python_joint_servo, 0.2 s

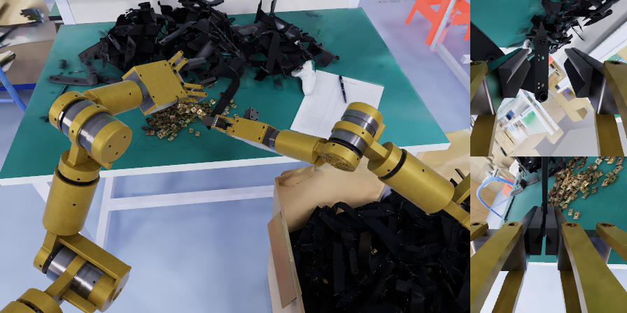R joints -23 81 41 -74 29 56 75, 650 89 120, 68 60 -41, 18 -69 -70, 3. L joints 19 99 -70 -79 -8 83 -149, 711 96 223, 77 -49 -40, 62 47 63, 39. Camera 9 50 739, 65 -2 -76, -4 -100 -1
right.servo_j([-0.399, 1.421, 0.708, -1.297, 0.504, 0.975, 1.314])
right.gripper.move(0.003)
left.servo_j([0.325, 1.734, -1.225, -1.376, -0.131, 1.444, -2.593])
left.gripper.move(0.039)

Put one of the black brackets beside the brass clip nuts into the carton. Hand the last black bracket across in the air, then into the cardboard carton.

right.servo_j([-0.329, 1.332, 0.637, -1.375, 0.589, 1.019, 1.253])
right.gripper.move(0.000)
left.gripper.move(0.040)
